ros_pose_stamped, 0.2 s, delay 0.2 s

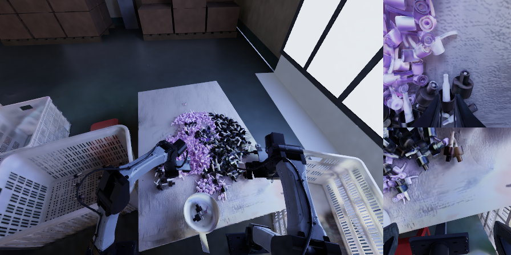R 218 -356 212, 16 -1 -99, -9 -100 0, 98. L 311 40 70, -1 1 -100, -99 -15 1, 16. Camera -53 -54 856, 67 -3 -75, -6 -100 -2
right_pose: {position: {x: 0.2181, y: -0.3565, z: 0.2125}, orientation: {x: 0.996, y: -0.043, z: 0.081, w: 0.003}}
right_gripper: {position: 0.0977}
left_pose: {position: {x: 0.3111, y: 0.0397, z: 0.0702}, orientation: {x: -0.759, y: 0.651, z: 0.010, w: 0.001}}
left_gripper: {position: 0.0158}

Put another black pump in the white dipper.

right_pose: {position: {x: 0.2182, y: -0.3563, z: 0.2124}, orientation: {x: 0.996, y: -0.043, z: 0.081, w: 0.002}}
right_gripper: {position: 0.0982}
left_pose: {position: {x: 0.3134, y: 0.0375, z: 0.0518}, orientation: {x: -0.759, y: 0.651, z: 0.007, w: 0.001}}
left_gripper: {position: 0.0155}
